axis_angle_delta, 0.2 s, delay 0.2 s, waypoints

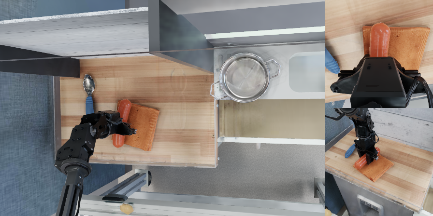R 279 64 25, -2 0 -100, -25 -97 0, 25. Camera 344 -257 719, -4 30 -95, -3 -95 -30

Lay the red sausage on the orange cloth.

position: 0.2 0.0 -0.2; rotation: 0.35 -0.94 -0.04 0.3; gripper: 4.0
